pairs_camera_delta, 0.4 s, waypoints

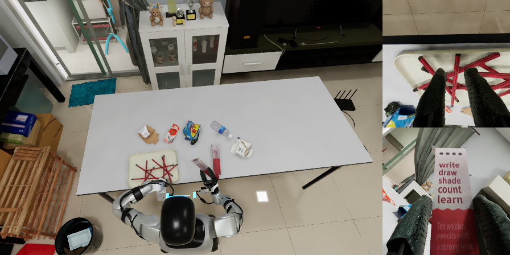R 77 237 1121, -42 -91 -2, 74 -33 -59, 42. L -159 309 1154, 4 13 99, -100 6 3, 18. Camera 1185, 0 -54 -84

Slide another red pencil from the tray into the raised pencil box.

R: rotation rx=+0.0 ry=+0.1 rz=+0.0 grip=-42 | L: position x=-2 y=+2 z=+37 rotation rx=+0.0 ry=-0.4 rz=+0.1 grip=-2
